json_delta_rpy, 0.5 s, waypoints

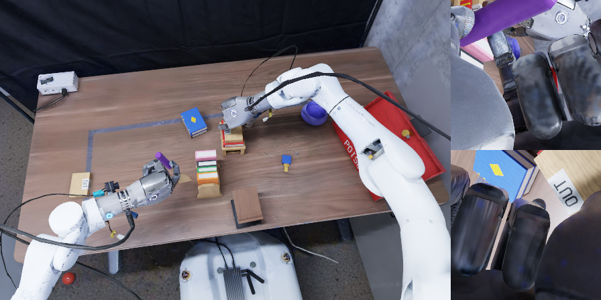R 649 -53 136, 48 -9 -87, -16 -99 1, 75, tips -63 -122 240, -60 -211 241, -25 -147 137, -3 -149 134, 15 -155 126. L 487 184 230, 93 -20 -30, -9 -94 34, 14, tips -66 156 224, -70 181 226, -35 153 129, -16 156 127, 5 164 120. Camera 117 77 1038, 43 -8 -90, -18 -98 0

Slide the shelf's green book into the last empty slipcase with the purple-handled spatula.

{"right": {"position": {"x": 1.5, "y": -82.4, "z": 20.2}, "rotation": {"roll": 3.4, "pitch": -9.6, "yaw": -32.3}, "grip": 0.82, "thumb": {"thumb_x": 0.1, "thumb_y": -0.1, "thumb_z": 0.0}, "index": {"index_x": 0.1, "index_y": 0.1, "index_z": 0.0}}, "left": {"position": {"x": 0.1, "y": 0.2, "z": 0.1}, "grip": 0.00, "thumb": {"thumb_x": -0.2, "thumb_y": -0.3, "thumb_z": 0.1}, "index": {"index_x": 0.4, "index_y": -0.9, "index_z": -0.2}}}
